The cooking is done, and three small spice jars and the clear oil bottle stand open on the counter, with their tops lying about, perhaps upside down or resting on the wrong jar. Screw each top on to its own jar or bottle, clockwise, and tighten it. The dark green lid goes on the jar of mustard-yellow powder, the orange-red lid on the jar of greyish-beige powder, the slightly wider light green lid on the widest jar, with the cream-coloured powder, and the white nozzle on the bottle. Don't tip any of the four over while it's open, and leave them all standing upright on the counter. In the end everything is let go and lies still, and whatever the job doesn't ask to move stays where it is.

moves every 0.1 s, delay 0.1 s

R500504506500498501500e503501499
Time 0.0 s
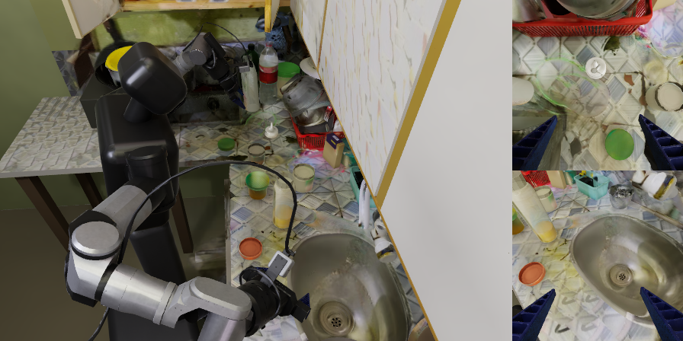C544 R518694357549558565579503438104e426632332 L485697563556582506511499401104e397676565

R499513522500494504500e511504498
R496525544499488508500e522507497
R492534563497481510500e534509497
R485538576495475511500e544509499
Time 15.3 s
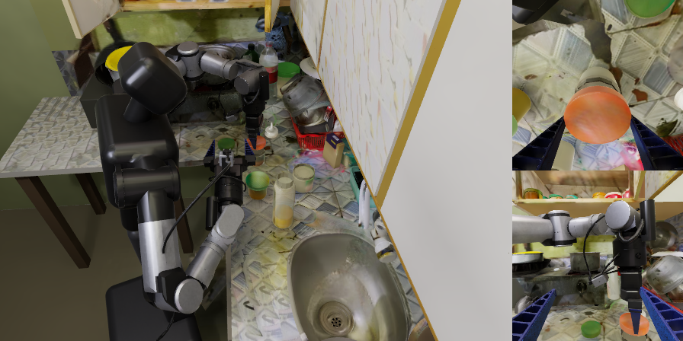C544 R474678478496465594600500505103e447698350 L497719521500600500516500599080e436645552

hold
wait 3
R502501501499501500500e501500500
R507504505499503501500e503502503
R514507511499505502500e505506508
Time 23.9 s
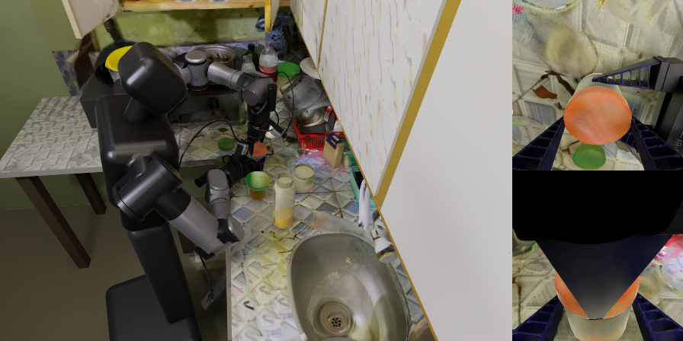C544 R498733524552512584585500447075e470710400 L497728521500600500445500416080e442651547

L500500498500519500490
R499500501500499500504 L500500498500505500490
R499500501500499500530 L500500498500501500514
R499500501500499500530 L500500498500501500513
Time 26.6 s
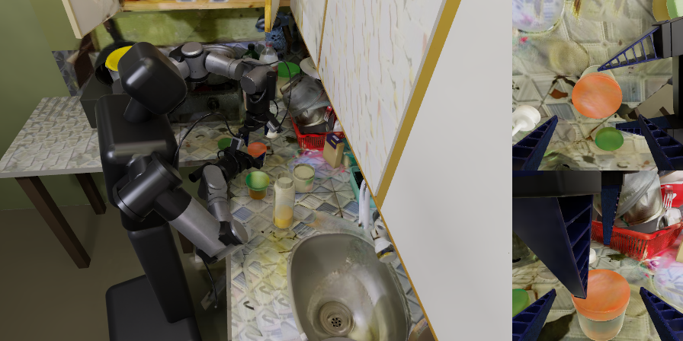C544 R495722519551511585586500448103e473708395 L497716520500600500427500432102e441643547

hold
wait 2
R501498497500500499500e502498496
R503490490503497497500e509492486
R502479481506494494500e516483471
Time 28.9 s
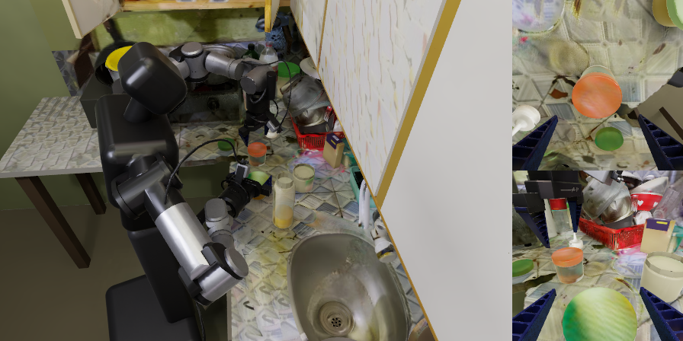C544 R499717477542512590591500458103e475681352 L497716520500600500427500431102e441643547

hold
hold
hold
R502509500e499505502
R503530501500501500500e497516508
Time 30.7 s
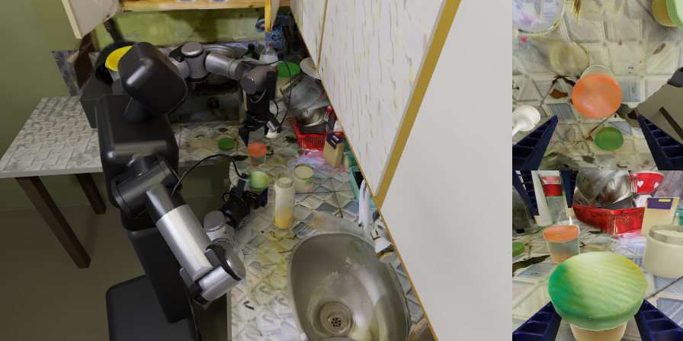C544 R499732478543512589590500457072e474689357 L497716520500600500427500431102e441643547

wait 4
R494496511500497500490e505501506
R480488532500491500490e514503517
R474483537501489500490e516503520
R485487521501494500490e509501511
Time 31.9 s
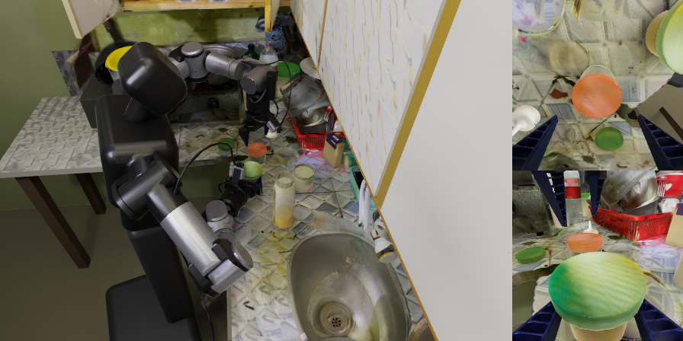C544 R492728488534512593594500466072e478691363 L497716520500600500427500431102e441643547

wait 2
R493504511500496500490e499507507
R480513531500491500490e498520521
R478515535500490500490e497522525
R489508519500495500490e499512514
R501502504
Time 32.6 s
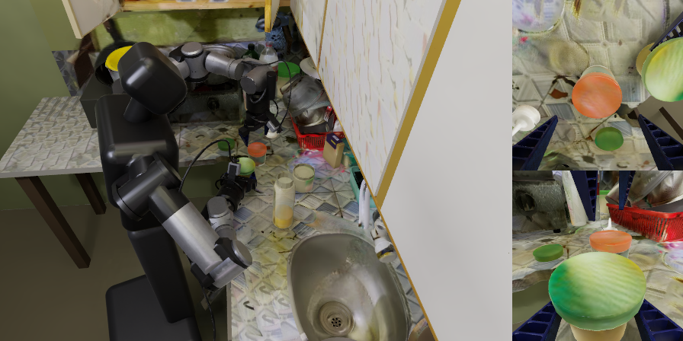C544 R485732499523512597597500477072e477695368 L497716520500600500427500431102e441643547

hold
hold
hold
R501500500500500500532
R501500500500500500532
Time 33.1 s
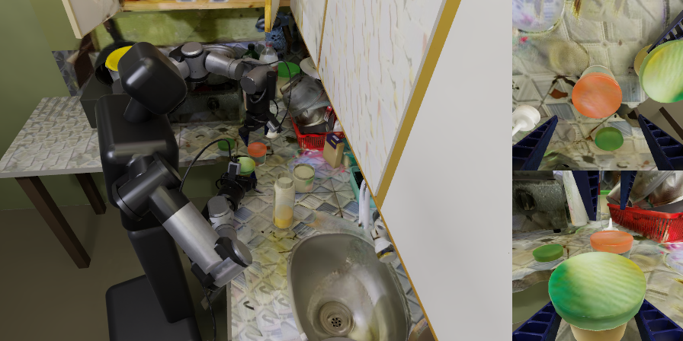C544 R485732499523512597597500477076e477696369 L497716520500600500427500431102e441643547

R500501500500500500527
R500501500500500500508
hold
hold
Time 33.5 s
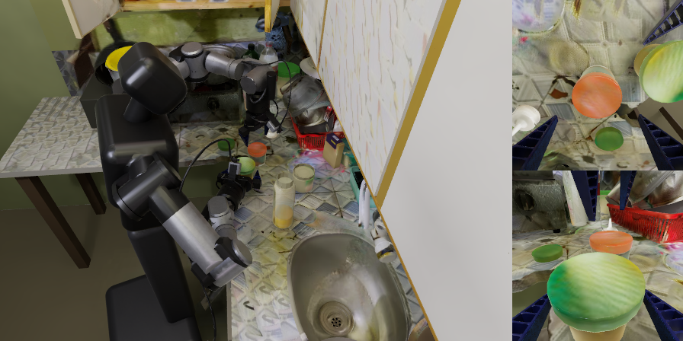C544 R485732499523512597597500477103e477696369 L497716520500600500427500431102e441643547

hold
R498497494
R497494490
R497492488
R497492488
R497491487
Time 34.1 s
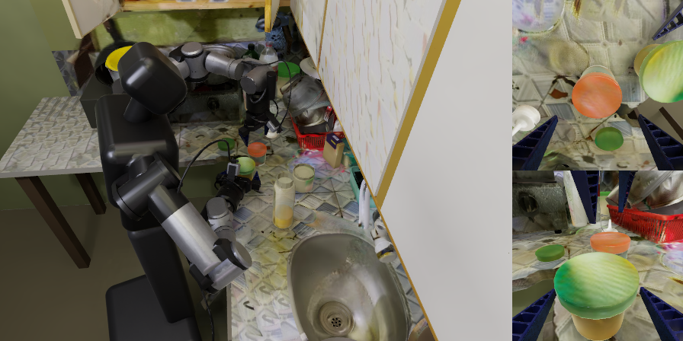C544 R484730495523512597597500477103e477693365 L497716520500600500427500431102e441643547

R497491487
R497491488
R497492488
R498494492
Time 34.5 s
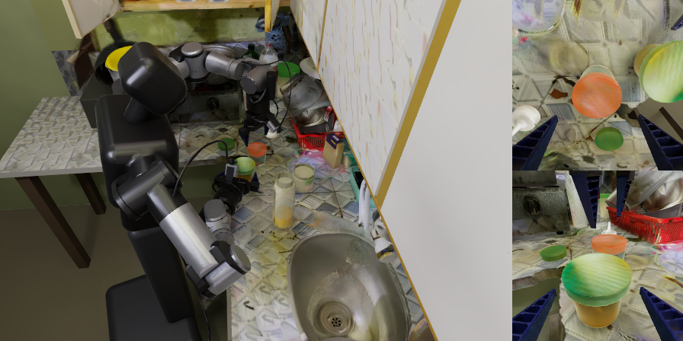C544 R483726489523512597597500477103e476690361 L497716520500600500427500431102e441643547

R499497497
hold
hold
hold
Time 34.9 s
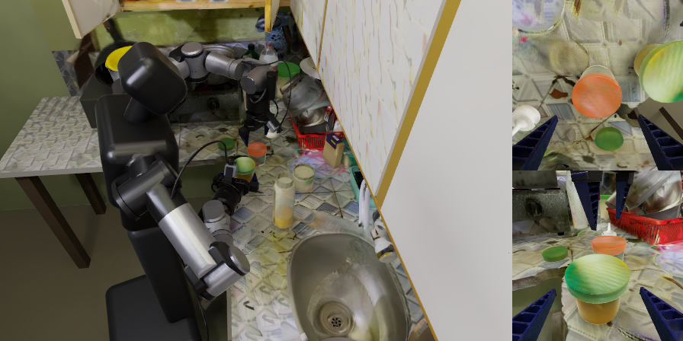C544 R483725489523512597597500477103e476690360 L497716520500600500427500431102e441643547

R513477508506504499500e500504504
R540426522518512498500e500512513
R559387524527518499500e500518520
R549402512524515499500e500515518
R522454502511507500500e500507508
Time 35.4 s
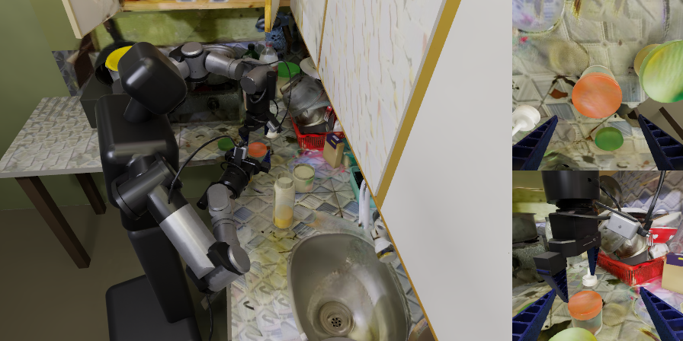C544 R499696496540488591592506461103e476693364 L497716520500600500427500431102e441643547

R505491500
hold
hold
hold
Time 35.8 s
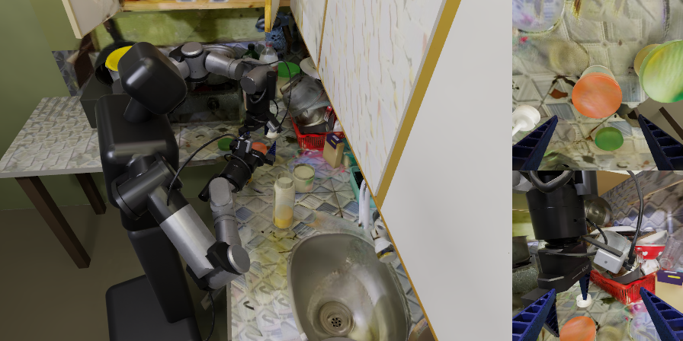C544 R502689496543483589590509458103e476695367 L497716520500600500427500431102e441643547

R513502500500504499500e499505505
R544511499498516499500e497514517
R578527494494529501500e495524532
R590542487490535505500e492528543
R582555480486534509500e490525545
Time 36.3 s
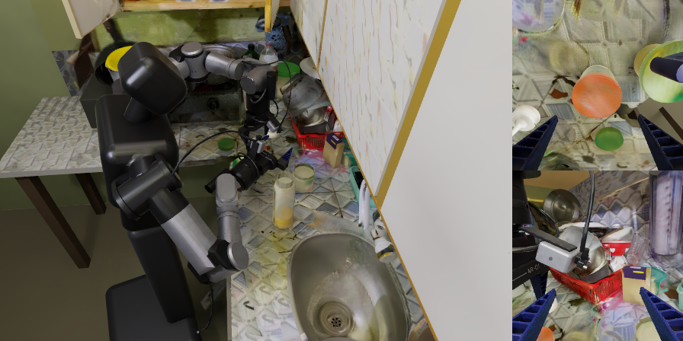C544 R524697494566488574575506434103e474701375 L497716520500600500427500431102e441643547

R559556479485528511500e490519541
R533540484489518508500e493511527
R512517494496507504500e497504512
R503504499
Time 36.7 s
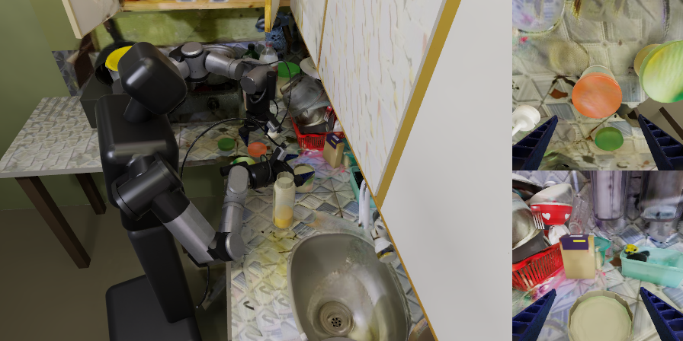C544 R545716487588509548548500412103e471709389 L497716520500600500427500431102e441643547

hold
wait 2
R502508500e498501501
R503529500e493505503
R501548499e489507504
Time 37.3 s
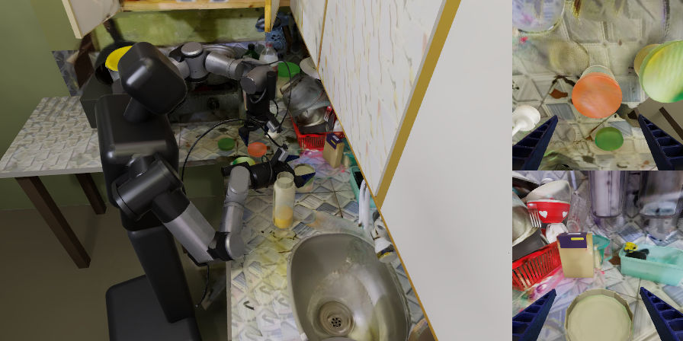C544 R545717487587508548548501412103e470709389 L497716520500600500427500431102e441643547

R497547500e490507504
R497524500e495503503
R499507500
hold
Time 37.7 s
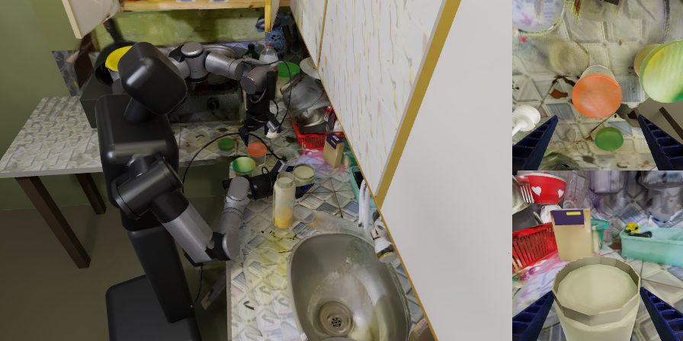C544 R545730487588509547548500412103e467711391 L497716520500600500427500431102e441643546

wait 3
L499498491e502497498
L493492470500503499500e503489494
L483486447500507499500e505480489
L472485441500509500500e505475486
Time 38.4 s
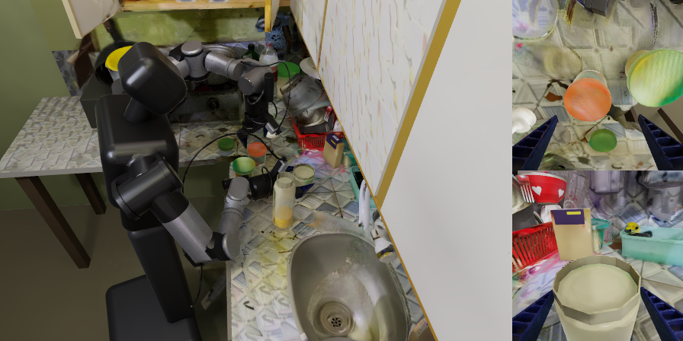C544 R545730487588509548548500412103e467711391 L495714513501600499427500432102e442641545

L467489451501508501500e503476487
L474495470502506501500e501483491
L488499488501503500500e501493496
L497500497
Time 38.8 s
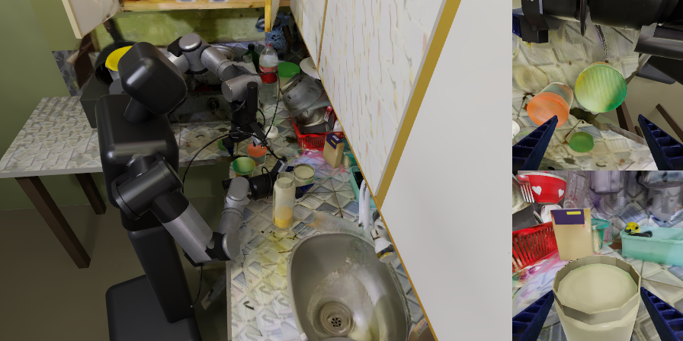C544 R545730487588509548548500412103e467711391 L485710496500600500421500439102e443633541

hold
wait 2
L501517499e504509499
L502550498e509525499
L497560498e510531498
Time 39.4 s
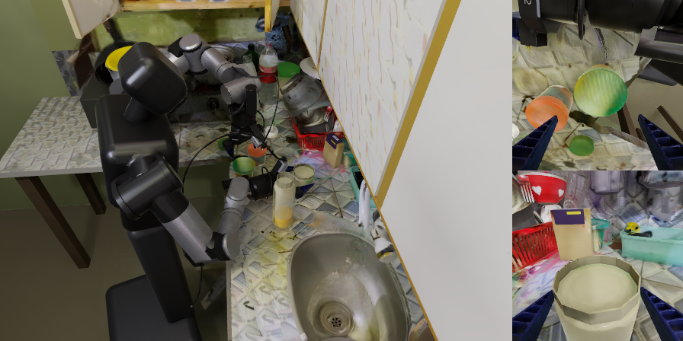C544 R545730487588509548548500412103e467711391 L486715495502600500421501439102e444635541

L494534499e505518499
L498508499
hold
hold
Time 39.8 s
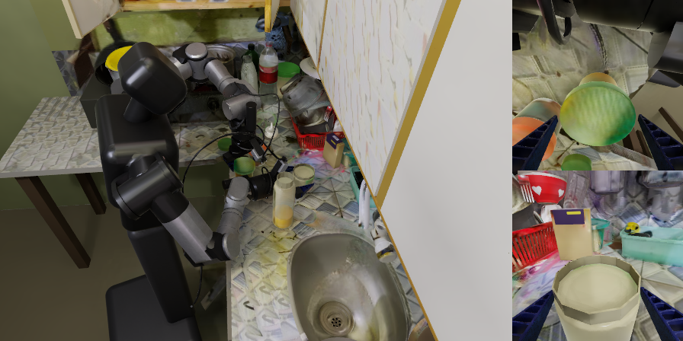C544 R545730487588509548548500412103e467711391 L485727495500600500421500439102e446641541

hold
R500500500500500500460 L500500500500501500460
R500500500500500500460 L500500500500500500460
R500500500500500500460 L500500500500500500460
R500500500500500500460 L500500500500500500460
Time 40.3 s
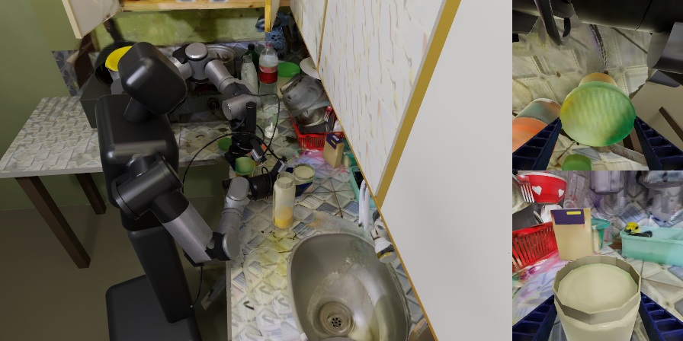C544 R545730487588509548548500412084e467711391 L485727495500600500421500439088e446641541

R500500500500500500460 L500500500500500500460
R500500500500500500460 L500500500500500500460
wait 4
L501492500e500496499
L500478500e498489500
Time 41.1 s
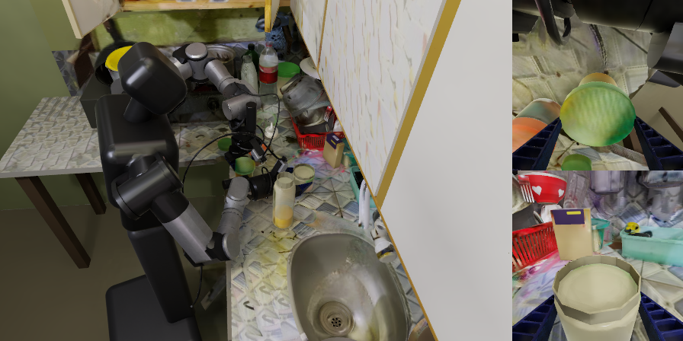C544 R545730487588509548548500412084e467711391 L485727495500600500421500439088e446641541

L501473500e496487500
L502484500e498492500
L501495500
hold
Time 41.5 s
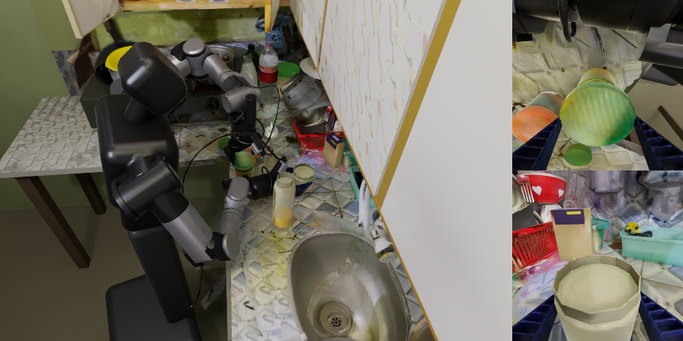C544 R545730487587509548548500412084e467711391 L485720495500600500421500439088e445638541

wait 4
L500494500
L500488500
L501485500
L501485500
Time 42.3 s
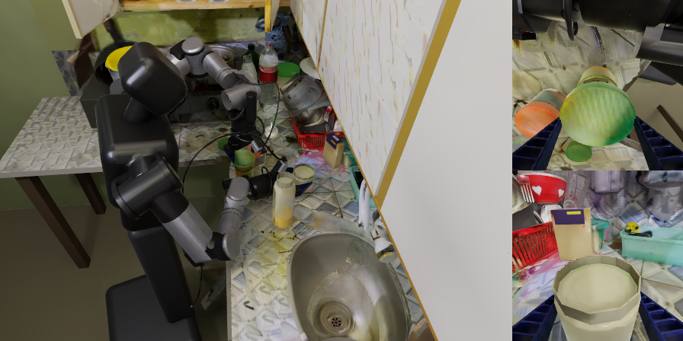C544 R545730487587509548548500412084e467711391 L485717495500600500421500439088e444636541

L501485500
L501491500
L501497500500479500490
L500500500500457500490
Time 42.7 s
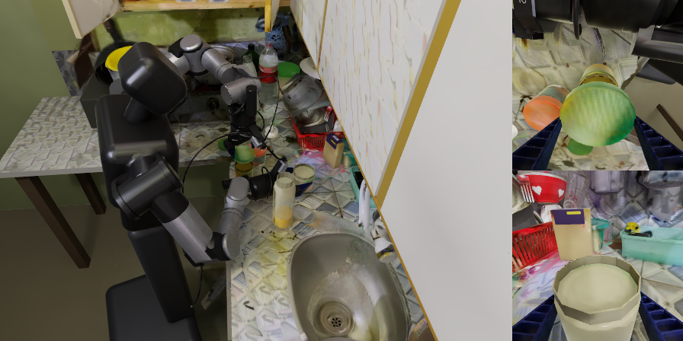C544 R545730487588509548548500412084e467711391 L485712495500600500425500434088e444634541

L500500500500450500490
L500501501500451500490
L500501501500451500490
L500501501500450501490
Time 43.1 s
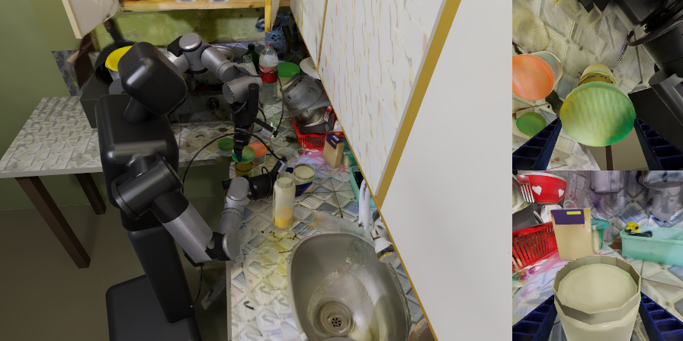C544 R545730487587509548548500412084e467711391 L485712495500600499497499400088e443632541

L500500501500451501490
L500500501500450500490
L500501501501450500490
L499501501501452500490
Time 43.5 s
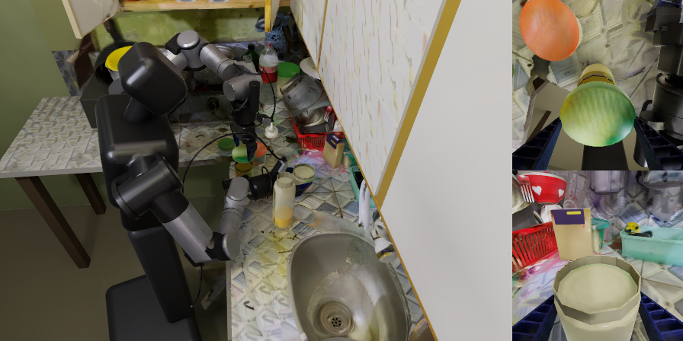C544 R545730487587509548548500412084e467711391 L485712495500600499559499419088e442630541

L499501500500452500490
L498501500500451500490
L498501501500451501490
L499501501500451501490
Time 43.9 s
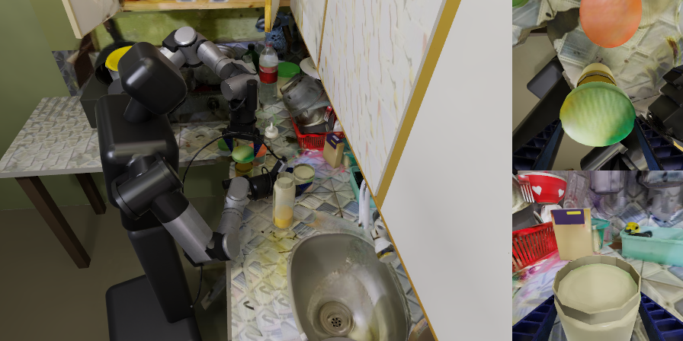C544 R545730487587509548548500412084e467711391 L485712495500600500598500481088e440627542

L499501501500451500490e497500503
L498501500500451500490e498501503
L498501499500452500490
L499501500500452500490
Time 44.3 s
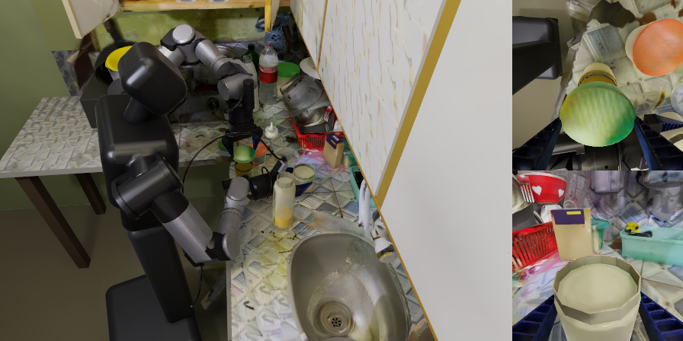C544 R545730487587509548548500412084e467711391 L485712495500600499580500560088e438625543

L499501501500473500490
L498501501500494501490
L499501500
hold
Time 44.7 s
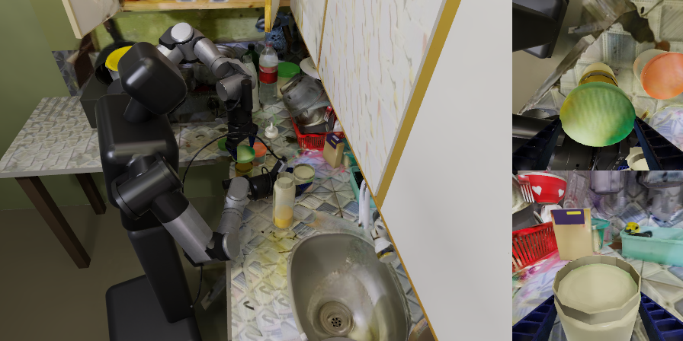C544 R545730487587509548548500412084e467711390 L485712495500600499563500577088e438624542

hold
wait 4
R497497501500498499490e503498495
R488491503500491498490e509491482
R477487505501484498490e515483469
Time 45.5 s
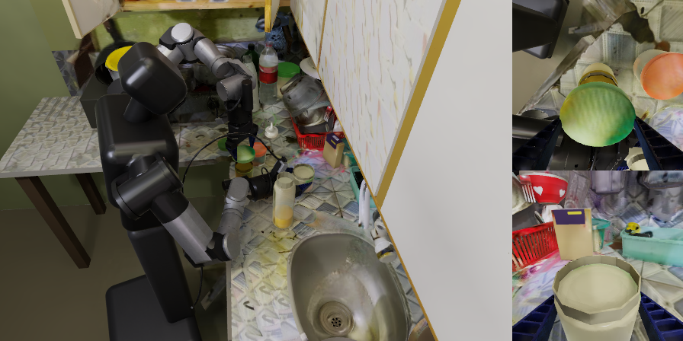C544 R543730487585508552552499415084e469709386 L485712495500600499563500577088e438624542

R468486504501481499490e518477464
R465490502500483501490e515477467
R474493500499488501490e510483478
R488495501500494500490e504492491
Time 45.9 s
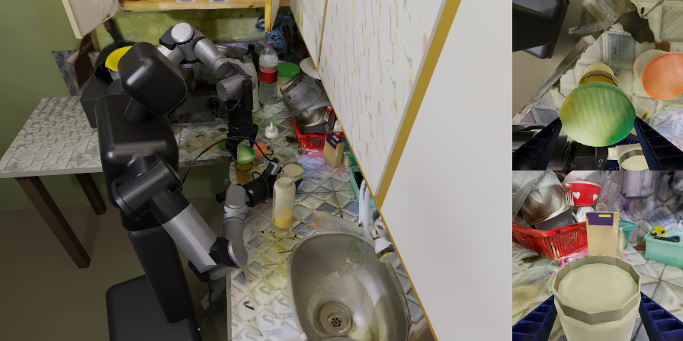C544 R533727487573509568568500427084e474703376 L485712495500600499563501577088e438624542

R497497502
R499497502
R500498501
R500498501
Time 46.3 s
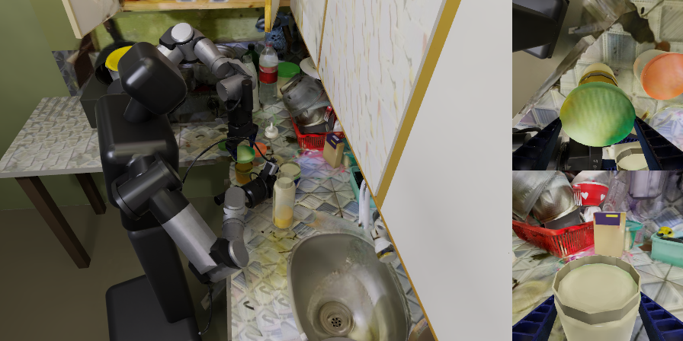C544 R531726487570509571571500429084e475701373 L485712495500600499563501577088e438624542

R500498501
R500498501
R500498501
R500498501
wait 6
R497499501501498500490e501498498
R488499503502492499490e501494491
R476503503501485498490e501489483
R468512500499482500490e501487479
R467518496497483501490e500487481
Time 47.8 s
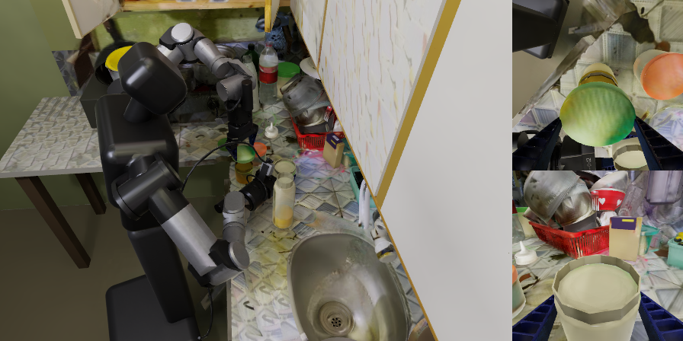C544 R524726489559505581581500441084e475698370 L485712495500600499563501577088e438624542

R476516495497488501490e500491487
R489510496498495501490e500496494
R498505498
R500503499
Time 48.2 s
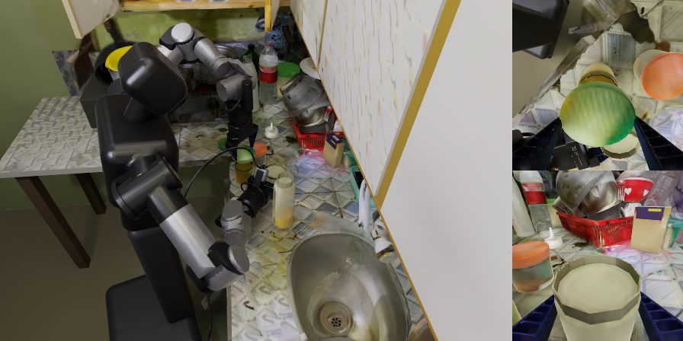C544 R516730488547508588588500453084e475695365 L485712495500600499563501577088e438624542

R500503499
R500502499
R500502499
R500502499
R500502499
R500502499
R500502499
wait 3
L504500499501499499490e502501498
L515499497501497498490e508505494
L530496494502494496490e515511489
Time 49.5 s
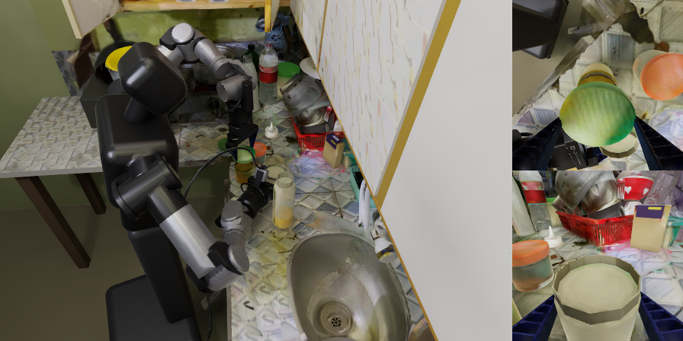C544 R516730488547508588588500453084e475695365 L486712495500600500562500578088e439625541

L541494491502490495490e521518484
L546495486500487495490e524523480
L546498485499483496490e524527477
L540501486498481498490e523529475
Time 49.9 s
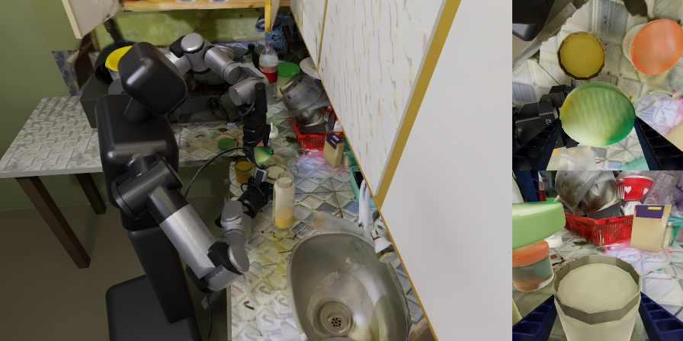C544 R516730488547508588588500453084e475695365 L502711491506600504549494587088e447632534

L532505487497480500490e520530475
L523509490496480503490e516529477
L514512491496482504490e512526479
L508512495497485504490e508520484
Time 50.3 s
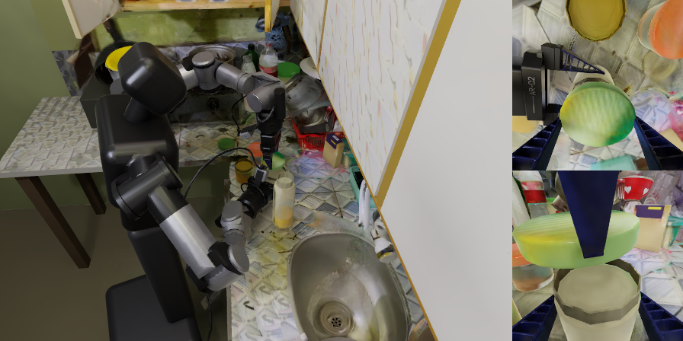C544 R516730488547508588588500453084e475695365 L513714487504600502524497597088e455643524

L503508496498491503490e504512490
L502502499499496501490e502505496
hold
hold
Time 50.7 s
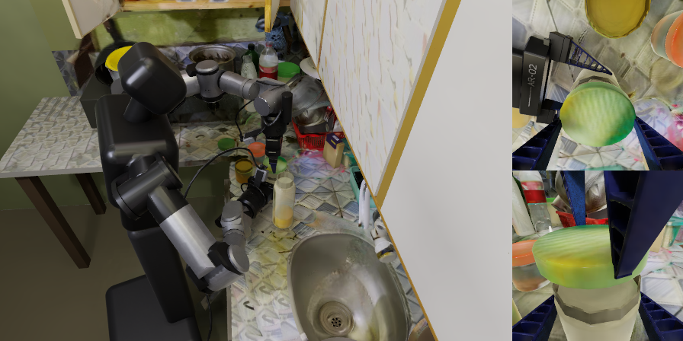C544 R516730488547508588588500453084e475695365 L514717485500600500513500599088e457648520

hold
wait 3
L500506499
L500512498
L500516497
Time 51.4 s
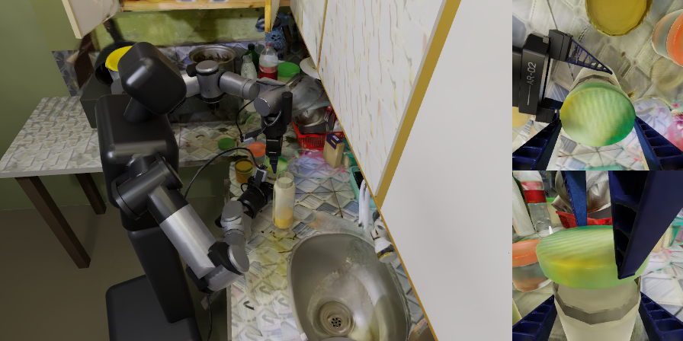C544 R516730488547508588588500453084e475695365 L515718485500600500513500599088e457649520

L500512498
L500512500
L500514501
L500515500
